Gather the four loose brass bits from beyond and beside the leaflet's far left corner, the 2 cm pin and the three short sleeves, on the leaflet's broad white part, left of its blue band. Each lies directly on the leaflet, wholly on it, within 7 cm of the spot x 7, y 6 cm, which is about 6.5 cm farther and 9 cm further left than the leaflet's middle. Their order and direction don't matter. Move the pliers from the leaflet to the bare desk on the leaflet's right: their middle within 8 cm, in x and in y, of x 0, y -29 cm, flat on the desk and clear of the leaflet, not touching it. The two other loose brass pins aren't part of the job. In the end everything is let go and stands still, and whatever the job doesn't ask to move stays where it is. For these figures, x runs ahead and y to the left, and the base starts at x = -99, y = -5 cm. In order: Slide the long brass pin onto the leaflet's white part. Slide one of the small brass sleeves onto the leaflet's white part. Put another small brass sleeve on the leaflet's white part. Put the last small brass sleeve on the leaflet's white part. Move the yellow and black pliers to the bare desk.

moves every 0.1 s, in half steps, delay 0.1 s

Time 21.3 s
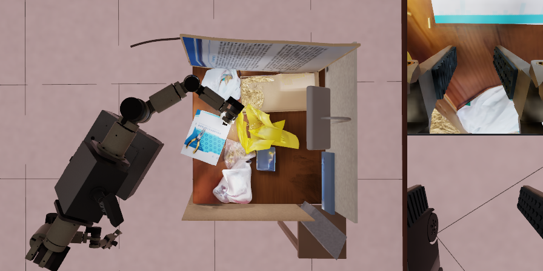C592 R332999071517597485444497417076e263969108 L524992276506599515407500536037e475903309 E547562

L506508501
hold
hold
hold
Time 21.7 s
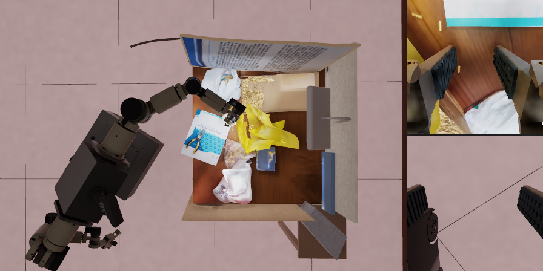C592 R332999071517597485444497417076e262969108 L526993275506599516407500537037e477903306 E547562

L503500490502510498500
L504498478502520498500
L507496460500546498500
L512494447502568496500
L510494447502572496500
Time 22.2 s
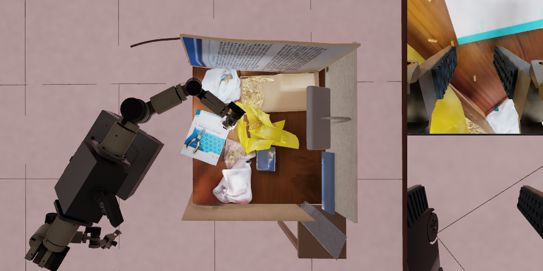C592 R332999071517597485444497417076e262969108 L528992267513598514425501566037e478903304 E547562

L510494447502574498500
L510496445502568498500
L509500441502562496500
L506506462502534498500
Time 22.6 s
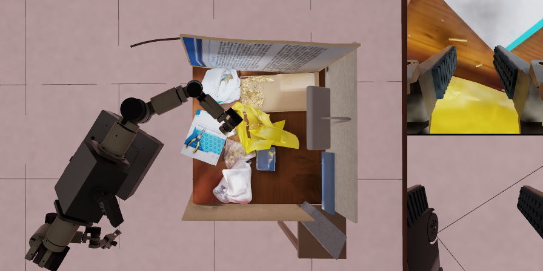C592 R332999071517597485444497417076e262969108 L530992254521597506471500596037e479902302 E547562

L504512484500506500500
L503508494
hold
hold
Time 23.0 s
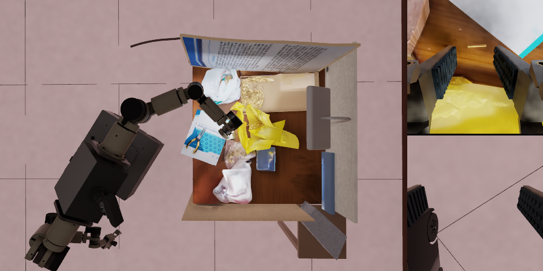C592 R332999071517597485444497417076e262969108 L531993252522597506474500596037e479903300 E547562

hold
L502506500500496500495
L504512502500490500495
L504514502500492500495
L502514502500494500495
L502510502500496500495
